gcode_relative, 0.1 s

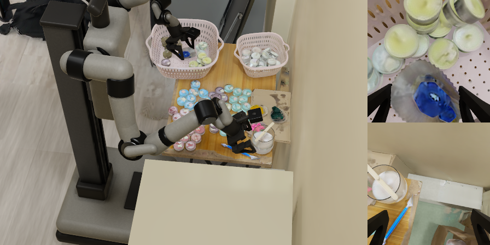R 562 -181 184, 65 17 -74, 26 -97 1, 89. L 257 326 39, 46 -20 -86, -41 -91 0, 71. Base. Camera 560 -1402 1782, -11 61 -78, 98 18 0

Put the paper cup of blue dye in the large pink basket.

T1 G91 G1 X0.0 Y0.0 Z0.0 A0.0 B0.0 C0.0 S89.9
T2 G91 G1 X-0.4 Y-0.9 Z-2.4 A-0.1 B0.2 C0.0 S69.4
